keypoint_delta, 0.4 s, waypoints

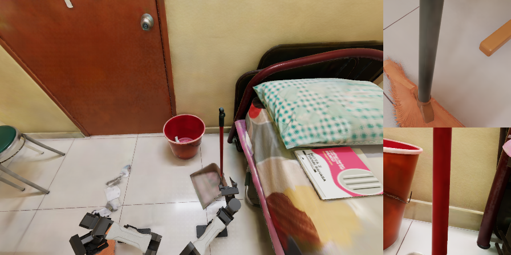R 219 978 353, -9 -3 100, 98 -19 8, 56. L -487 996 11, -51 65 -56, -74 0 68, 58. Camera 1209, 0 78 63, 100 0 0

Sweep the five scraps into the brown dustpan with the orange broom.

R499515499499510501510521500 L500500500497500503503500497
